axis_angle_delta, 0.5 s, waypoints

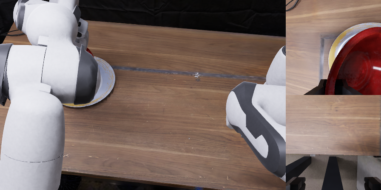R 324 -254 293, -4 -1 -100, 1 -100 1, 78. L 684 396 170, -3 28 -96, 2 -96 -28, 4. Camera -184 -5 1067, 61 7 -79, 11 -99 0

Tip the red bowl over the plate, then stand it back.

left position: -3.5 -5.0 -2.4; rotation: -1.00 -0.04 -0.05 31.8; gripper: 0.0
